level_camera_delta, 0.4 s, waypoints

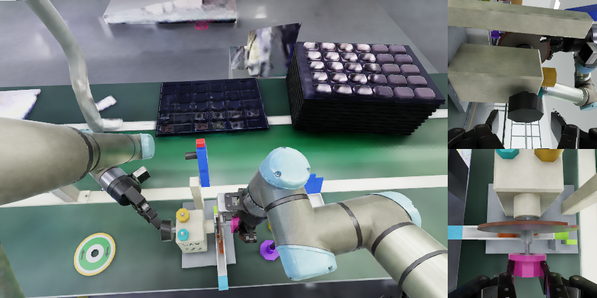R 39 638 188, -21 98 0, -9 -2 100, 31. L -187 648 199, 77 -5 -64, 0 -100 8, 66. Camera 770, 0 83 56, 100 0 0

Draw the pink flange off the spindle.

R562508507492498505469 L500500500500500500499
